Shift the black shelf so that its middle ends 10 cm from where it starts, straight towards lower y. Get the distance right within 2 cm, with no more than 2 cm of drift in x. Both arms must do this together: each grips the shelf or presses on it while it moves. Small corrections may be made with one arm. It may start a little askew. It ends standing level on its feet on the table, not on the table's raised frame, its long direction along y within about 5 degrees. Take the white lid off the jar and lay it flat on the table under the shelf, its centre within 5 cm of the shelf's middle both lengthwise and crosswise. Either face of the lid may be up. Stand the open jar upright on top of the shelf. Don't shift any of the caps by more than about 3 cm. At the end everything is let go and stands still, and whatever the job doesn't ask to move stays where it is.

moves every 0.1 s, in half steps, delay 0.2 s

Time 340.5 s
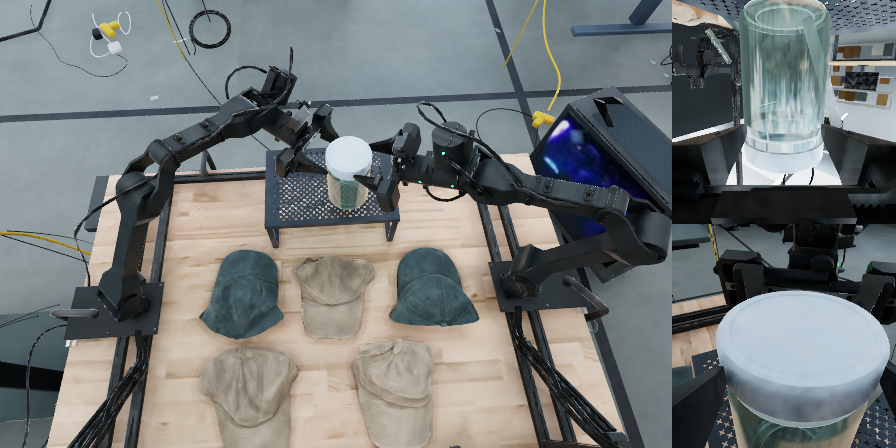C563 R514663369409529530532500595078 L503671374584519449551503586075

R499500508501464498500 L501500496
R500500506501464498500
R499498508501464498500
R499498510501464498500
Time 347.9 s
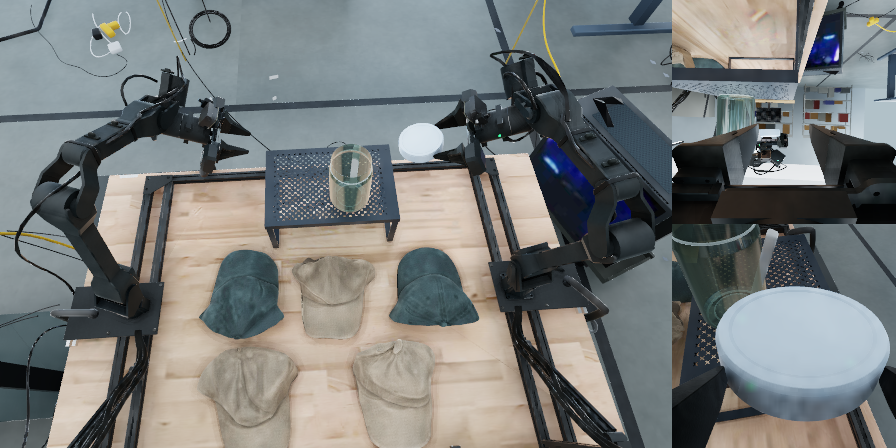C563 R556670385416553510512501599077 L449689398591542502497502600051

R531560509502514494500 L511590506
R525552507500512494500 L513588505
R513526505 L511574504
R506508502 L509562503
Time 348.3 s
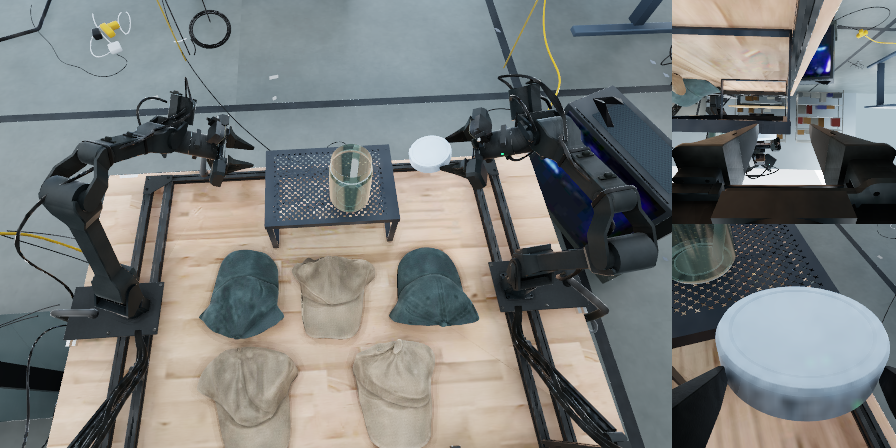C563 R564684387420557521524499597077 L450707400590543505493502600051

L504534501
L499512504
L497500503
hold
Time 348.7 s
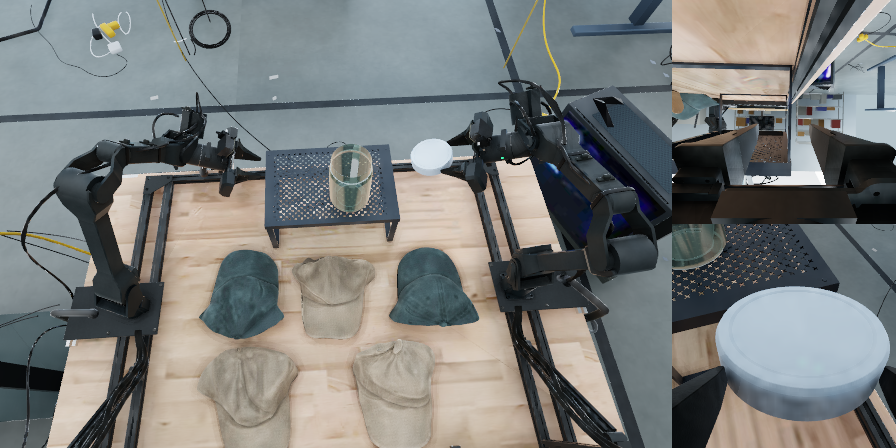C563 R565686387421558521525499597077 L451715399590544505493502600051

L495502502
L497500503
hold
hold
L495502502
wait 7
R497524501
R494544500499502497500
R494566498498502495500
